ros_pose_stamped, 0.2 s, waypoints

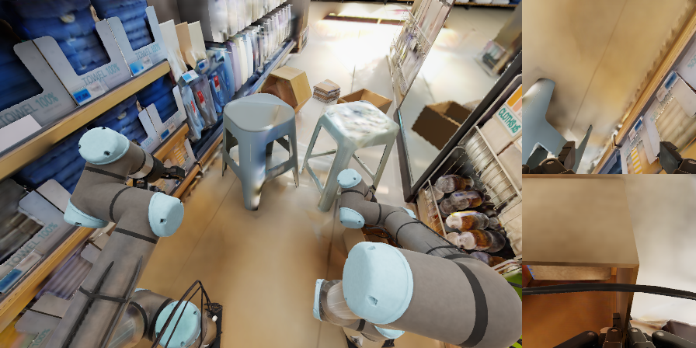R 359 -449 178, -3 -63 -77, 100 -1 -3, 4. L 377 365 438, 49 0 -87, -2 100 -1, 87. Camera -111 67 969, 68 -3 -73, -4 -100 -1
right_pose: {position: {x: 0.3589, y: -0.4491, z: 0.1776}, orientation: {x: 0.665, y: 0.666, z: -0.250, w: 0.226}}
right_gripper: {position: 0.0036}
left_pose: {position: {x: 0.3773, y: 0.3645, z: 0.4378}, orientation: {x: -0.009, y: 0.967, z: -0.003, w: 0.254}}
left_gripper: {position: 0.0871}

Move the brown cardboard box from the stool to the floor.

right_pose: {position: {x: 0.3588, y: -0.4491, z: 0.1775}, orientation: {x: 0.666, y: 0.666, z: -0.249, w: 0.225}}
right_gripper: {position: 0.0431}
